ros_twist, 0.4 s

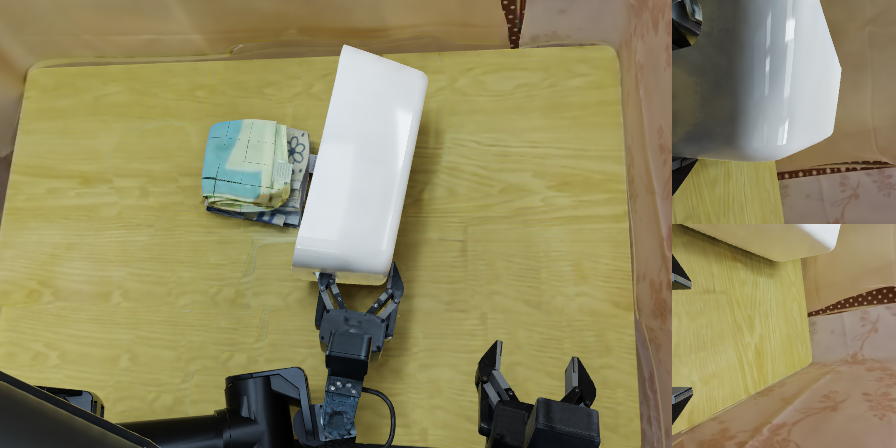R 249 -229 198, 81 13 -58, 15 -99 -1, 72. L 293 -5 92, 94 23 -25, 21 -97 -12, 68. Camera 202 -126 871, 16 22 -96, 37 -92 -15

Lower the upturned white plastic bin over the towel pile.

right_twist: {linear: {x: 0.000, y: 0.000, z: 0.000}, angular: {x: 0.00, y: 0.00, z: 0.00}}
right_gripper: {position: 0.072}
left_twist: {linear: {x: -0.001, y: 0.007, z: 0.005}, angular: {x: -0.08, y: -0.01, z: 0.00}}
left_gripper: {position: 0.066}
